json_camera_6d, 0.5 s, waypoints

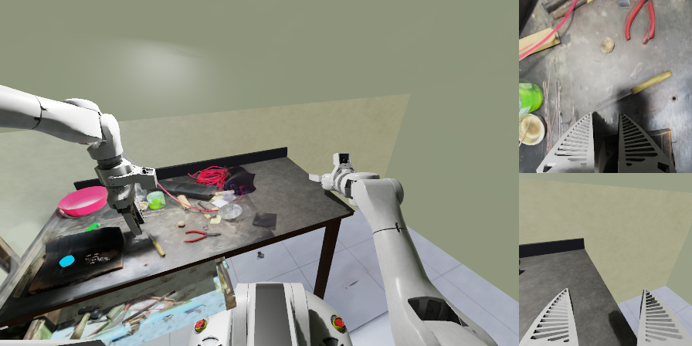R 276 14 867, 3 -7 100, 100 -1 -3, 119. L -400 176 696, 0 85 53, 28 51 -81, 43. Base. Camera 527, -1 -88 -48
{"right": {"position": [0.276, 0.014, 0.867], "rotation": [-0.015, -0.997, -0.074, 1.000, -0.013, -0.028], "gripper": 0.119}, "left": {"position": [-0.400, 0.176, 0.696], "rotation": [0.959, -0.150, 0.240, 0.283, 0.507, -0.814], "gripper": 0.043}, "base": [0.000, 0.000, 0.000]}

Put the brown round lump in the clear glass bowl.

{"right": {"position": [0.276, 0.014, 0.867], "rotation": [-0.015, -0.997, -0.072, 1.000, -0.013, -0.028], "gripper": 0.119}, "left": {"position": [-0.341, 0.148, 0.704], "rotation": [0.976, -0.123, 0.177, 0.216, 0.545, -0.810], "gripper": 0.044}, "base": [0.000, 0.000, 0.000]}
